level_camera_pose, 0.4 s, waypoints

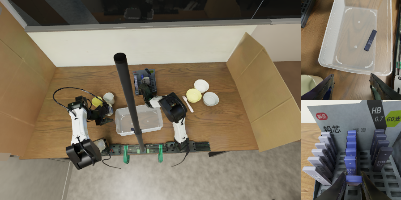R -50 909 634, -17 42 89, 99 7 15, 18. L -251 826 331, 63 74 21, 31 -1 -95, 50. Camera 1007, 0 88 48, 100 0 0
R487727408483542589599507515018 L437706333563574521531499405050

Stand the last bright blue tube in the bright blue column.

R486729411487556582599500516004 L437706333563574521531500405051
